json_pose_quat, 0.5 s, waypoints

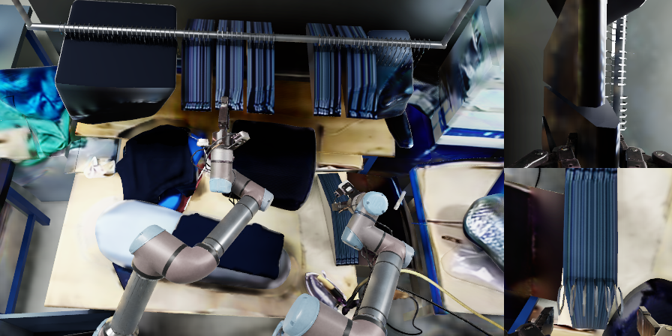R 574 -431 214, 34 4 -94, -11 99 0, 87. L 846 48 519, 93 -5 37, -37 4 93, 42. Camera -10 -1 1738, 44 -3 -90, -1 -100 3
{"right": {"position": [0.574, -0.431, 0.214], "rotation": [0.175, -0.055, 0.983, 0.009], "gripper": 0.087}, "left": {"position": [0.846, 0.048, 0.519], "rotation": [0.606, 0.405, 0.388, 0.565], "gripper": 0.042}}

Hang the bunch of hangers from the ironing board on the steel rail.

{"right": {"position": [0.577, -0.433, 0.207], "rotation": [0.175, -0.055, 0.983, 0.011], "gripper": 0.088}, "left": {"position": [0.847, 0.049, 0.518], "rotation": [0.607, 0.402, 0.387, 0.566], "gripper": 0.082}}
